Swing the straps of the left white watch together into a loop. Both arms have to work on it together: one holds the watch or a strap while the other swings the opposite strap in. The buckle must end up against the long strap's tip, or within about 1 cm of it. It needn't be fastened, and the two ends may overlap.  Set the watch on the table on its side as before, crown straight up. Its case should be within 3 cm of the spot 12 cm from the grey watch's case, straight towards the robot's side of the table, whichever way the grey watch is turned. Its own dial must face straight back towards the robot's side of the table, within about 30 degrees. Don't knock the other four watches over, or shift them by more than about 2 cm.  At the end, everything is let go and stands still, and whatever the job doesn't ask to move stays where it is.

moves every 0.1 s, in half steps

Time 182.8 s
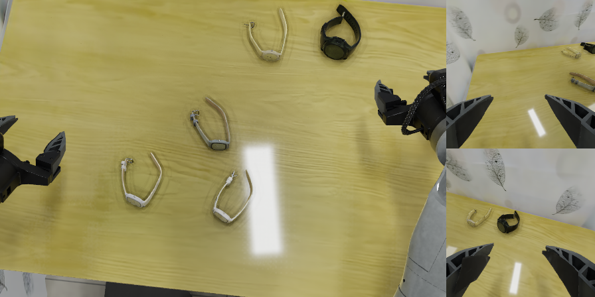C574 R576715340482560578597500523079e559708225 L426713318526558577595499468079e428699194

L518504498498508501500
L534506494495518503500
L551510490493528507489
L560512489491532508489
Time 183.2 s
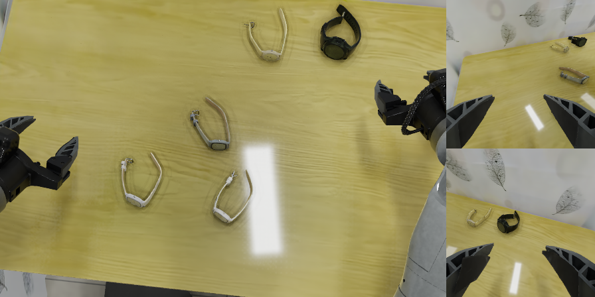C574 R576715340482560578597500523079e559708225 L434714316535561571589501455072e422698196

L564514489490534507486
L557512492490530507492
L537508495494520506500
L531504496496520505500
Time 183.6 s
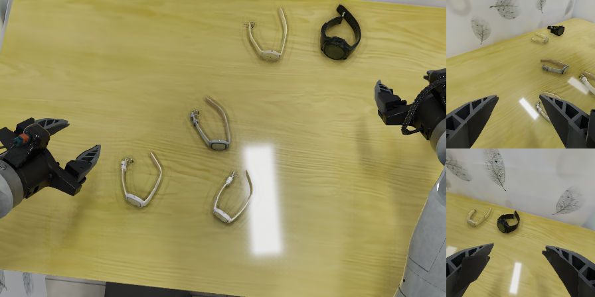C574 R576715340482560578597500523079e559708225 L444716315545567559579502439062e413695200

L531506496495522503500
L527504497495520503500
L518504498497512502500
L513502498495512503500
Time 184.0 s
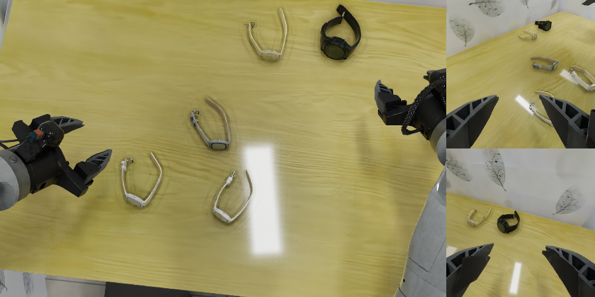C574 R576715340482560578597500523079e559708225 L449717314550570552571501430062e407694205

L515504497495516503500
L513502498498516504500
L512502500497512502500
L509502499497510502500
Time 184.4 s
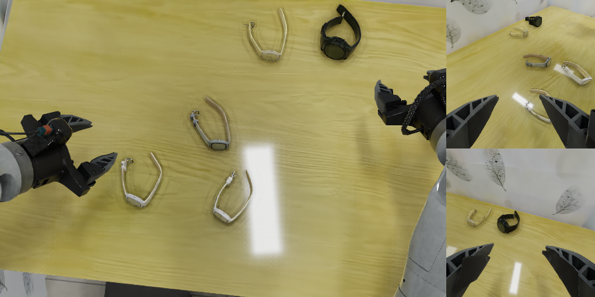C574 R576715340482560578597500523079e559708225 L452718313553572545564501423062e402692210

L509502499497512502500
L511502498495516503500
L509500499495514503500
L504500502498508501500
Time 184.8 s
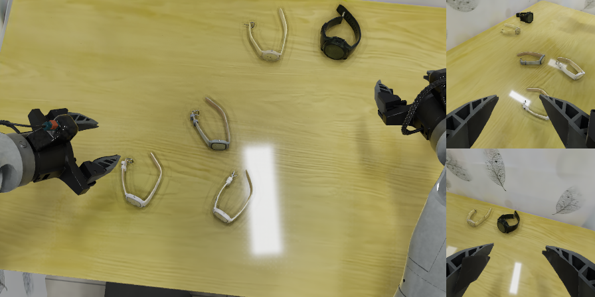C574 R576715340482560578597500523079e559708225 L453718313555574538556500417062e398690214

hold
hold
hold
hold
R475500488501492497492 L499502491503504501500
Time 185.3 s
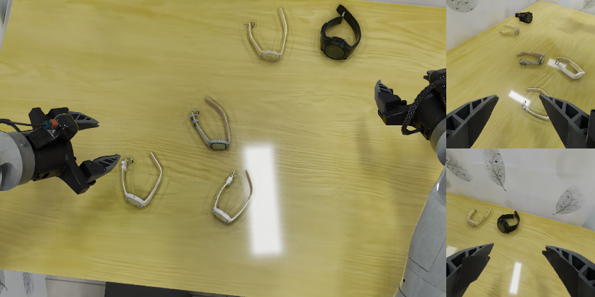C574 R575715340482560578597499524077e559708224 L453718313556574537555500417062e398689214

R449502476500482493492 L497504485504508499500
R433504470501476490484 L495504482504510499493
R433504467501476490488e487500470 L495504482507512500493
R436504468499478491494e484500475 L495506482507510500500
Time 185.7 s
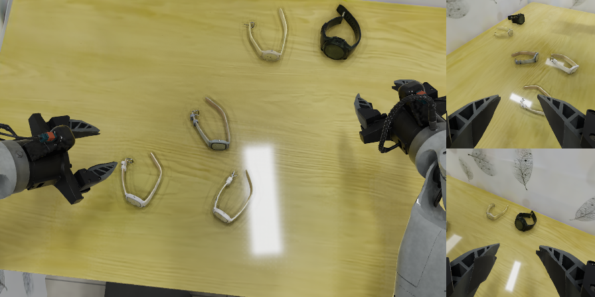C574 R563715334474561574592493539060e559708218 L453719310559572536548504413056e398688211

R434502469500478493487 L495508482504510499500
R431502468502476492488 L497506481504512499500
R437506470501476490493 L493506483504510499500
R436506468501476490487 L493506483504510499493
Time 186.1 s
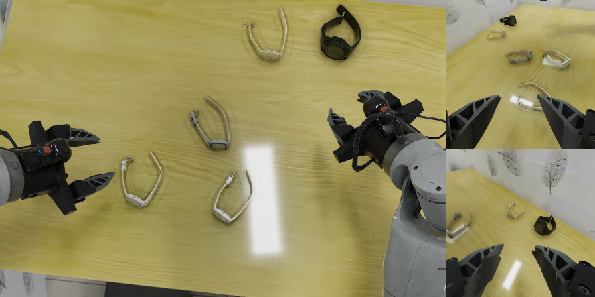C574 R550716328466563570584487553046e558707213 L452720306562571534541508409054e398687207

R433504467501476490488 L493508483506510498493
R434504469499476491494 L493508483504510499500
R434502469499476491487 L495508482504510499500e490482485
R433502467501476490488 L495508482506512498500e487480484
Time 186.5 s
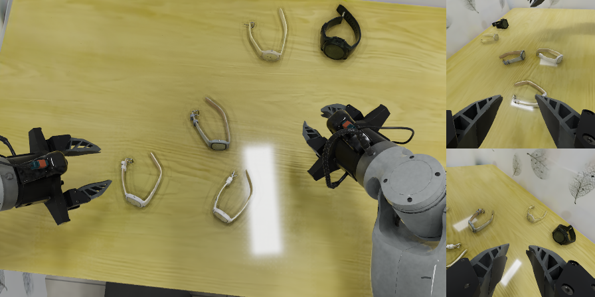C574 R537716322459565564573481566029e561706210 L452721302566568531533512406049e397685204

R436502468502476492493 L493510483506510501500
R434504469501476490487 L493510483506510501493
R433504467501476490488 L495510482506512501493
R433502467500476493493 L495512484504510499500
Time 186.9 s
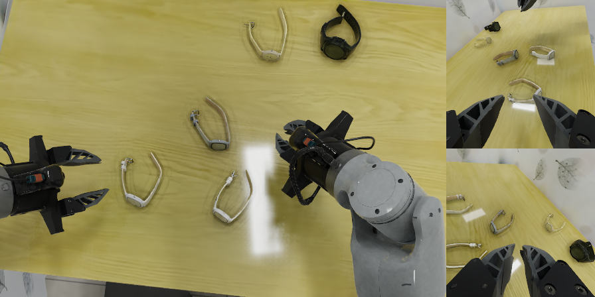C574 R525716317454567558561477575014e563705209 L451722299568567529525516405043e396683202

R436502468499476491492 L495512484504510499500
R433500467501474490492 L495512484504510499500e489482490
R435498471502476492500 L496512486504510499500e487480492
R435500471502476492496 L496514486506510501500
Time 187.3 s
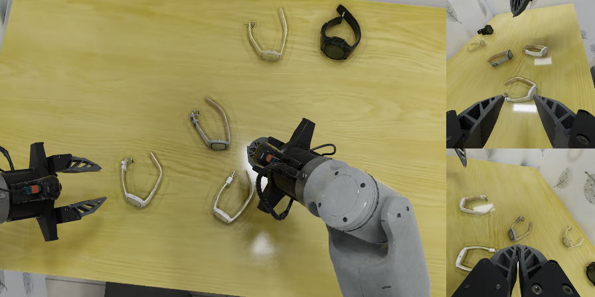C574 R512717310449570550546473584001e567705211 L451724296571566526518519403043e395680201

R431500468501476490500 L498514487507510500500
R434500469502476492500 L498516487504510499500
R434504472503474491500 L500518488504510499500
R435510473502474489500 L500518488504512499500e489488502
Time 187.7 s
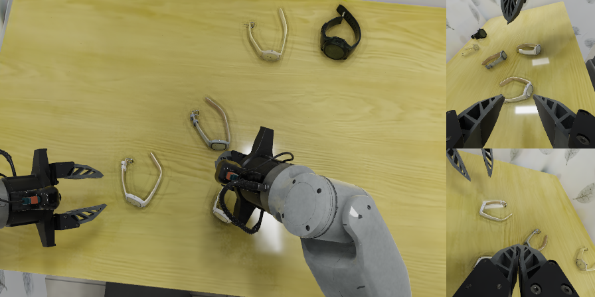C574 R499718304447573542530470591000e569705217 L451727294573564523510524403043e395680200

R436510475502476492500 L501518490504510499500e488486503
R444518484502476492500 L500518493506510501500
R452526489501476490500e505498547 L501516494504512499500
R462524494500480493500e508496545 L501512497504510499500
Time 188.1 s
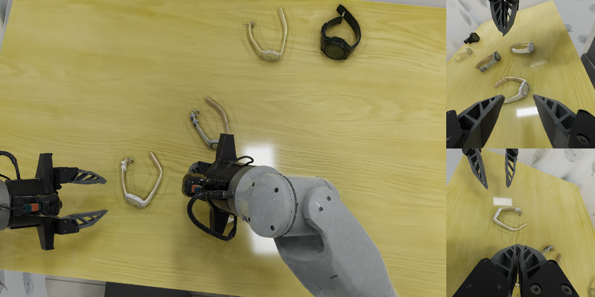C574 R487722300445577532510468594000e569705226 L451730292575563519501528404043e393678202

R477516498501488494500 L500508500504506499500
R486516500501488494500 L500508500504506499500
R486518500500484493500 L500508500504506499500
R487516502500484493500 L500506500503506501500
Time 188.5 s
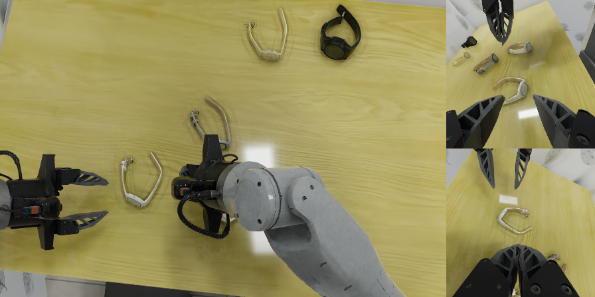C574 R484726300445579527499467594000e570705232 L451732292577562517496531405043e392678203

R488512503501488494500e515490533 L500506500503506501500e488492510
R491510501501490497500e518488531 L500504500503506501500e489490509
R498508504502494496500
R497506502502494496500 L500502500502502499500
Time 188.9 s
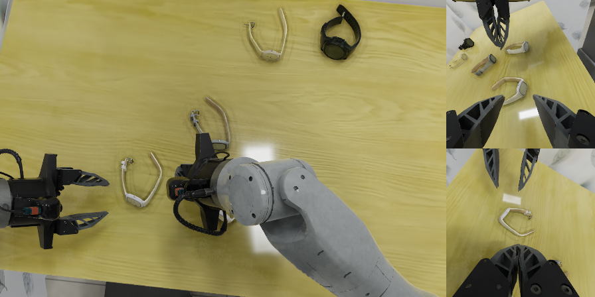C574 R482728300446580524492467594000e572703237 L451732292577562516493532406043e391677204

R496508501501490497500 L500502500503504501500
R496510501499490496500e514488529 L501504502503506501500
R497510502499490496500e518486534 L500504500503506501500
R499506506502492496500
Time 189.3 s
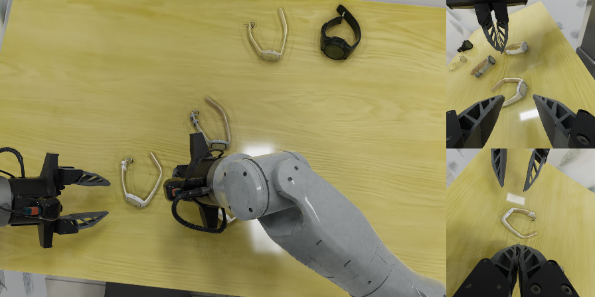C574 R481729300446582520485467593000e573702241 L452733292577562514491534406043e391678205

R499502503
hold
hold
hold
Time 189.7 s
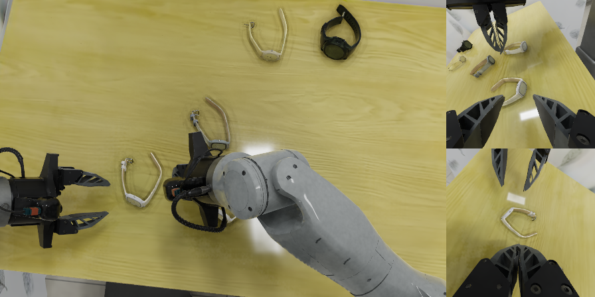C574 R481729300446582520484467593000e573702242 L452733292577562514490534406043e391678205

hold
R496516505 L516514502500500500492
R491530508 L529528505500500500492
R487538506 L537530505501498497495
R485532503497498499500e497500507 L534524504
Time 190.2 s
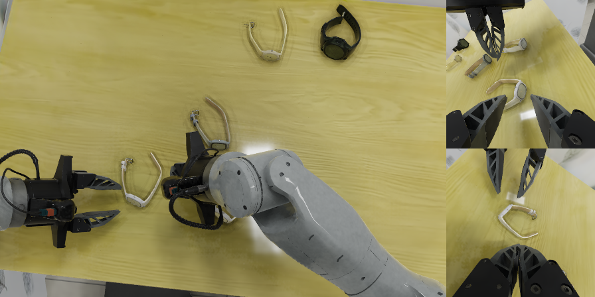C574 R479735302446582520484467593000e572702241 L456738292577562514490534407035e392680206

R487526502e499498510 L529520505499496498500
R495516503 L519512504
R494514502500498500500 L517508503
R491512501 L515508505
